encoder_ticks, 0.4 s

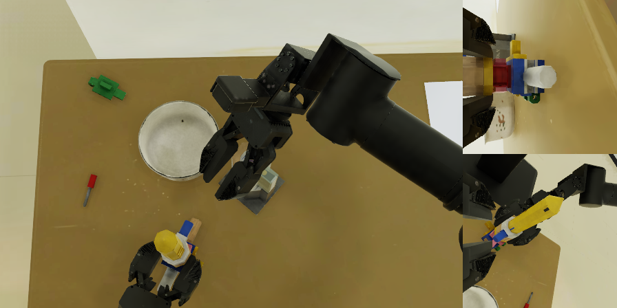R joints -58 -35 65 -91 -23 27 84, 362 -10 234, -51 59 -63, 85 44 -28, 28. L joints -13 57 -86 -115 -143 10 -42, 274 74 70, 75 -44 -50, 51 86 0, 48. Camera 154 -16 1156, 27 -3 -96, -10 -100 0
1392,1655,2790,1017,1781,2351,2999,28,1898,2696,1072,744,418,2161,1566,48

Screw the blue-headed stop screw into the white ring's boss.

1392,1655,2790,1018,1781,2349,2999,28,1898,2695,1072,745,418,2161,1568,60
